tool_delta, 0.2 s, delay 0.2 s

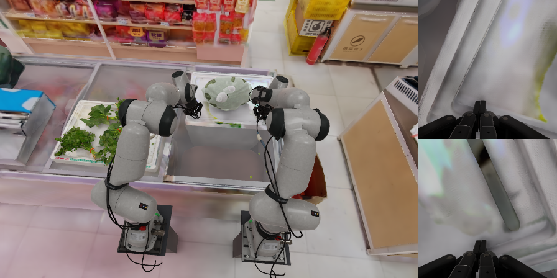R 342 1182 838, -16 99 -5, 86 11 -50, 4. L -63 1180 864, 26 96 -7, 90 -21 39, 4. Camera 1226, 1 86 50, 100 -2 0

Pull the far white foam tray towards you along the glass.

R477511502499499500515 L478488502500500500501
